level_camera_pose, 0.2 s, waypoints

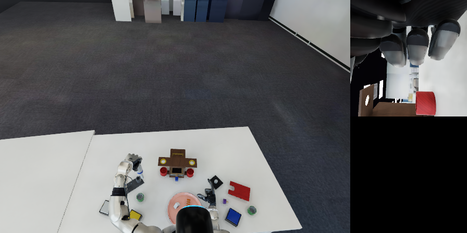R 182 1048 428, -81 -12 57, -57 -8 -82, 86, tips -26 -39 122, -25 -155 116, -1 -82 78, 13 -84 73, 29 -89 66. L -179 935 492, 31 95 -8, 15 4 99, 33, tips 20 68 134, 18 114 133, 20 80 82, 32 83 74, 44 86 63. Camera 1125, 2 73 68, 100 -3 0
R546762357419488557443492418086t500500500i500500500m500500500r500500500l500500500 L455734373531595492515504599033t500500500i500500500m500500500r500500500l500500500

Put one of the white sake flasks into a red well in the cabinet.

L465731368556581484524502597000
